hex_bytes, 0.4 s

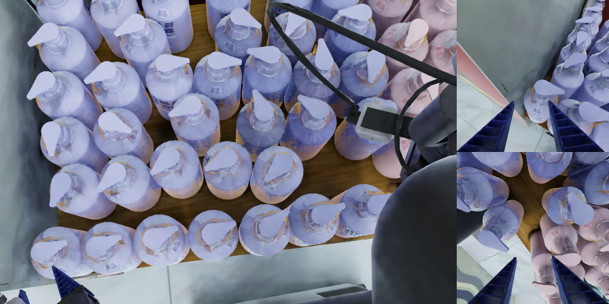R 267 732 133, -1 100 0, 37 0 93, 53. L -263 742 -36, -50 56 66, 80 0 60, 52. Camera 978, 0 98 20, 100 0 0

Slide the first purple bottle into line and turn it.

8008008008008008007C17D17D37C68198307E47F5
